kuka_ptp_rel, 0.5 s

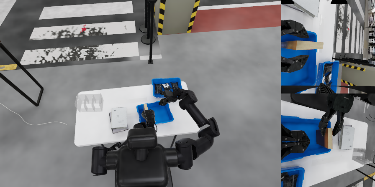R joints -39 -53 32 -102 -5 28 82, 500 -198 241, 8 55 -83, 99 4 12, 0. L joints -16 1 -51 -108 46 35 80, 463 -76 179, 81 9 -58, 13 -99 2, 57. Camera -168 0 1443, 55 -2 -84, -6 -100 -2

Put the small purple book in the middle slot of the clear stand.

L: PTP_REL {A1 -3.25, A2 1.30, A3 -1.12, A4 4.47, A5 1.94, A6 -3.41, A7 -1.57}
L: GRIP(12.3)
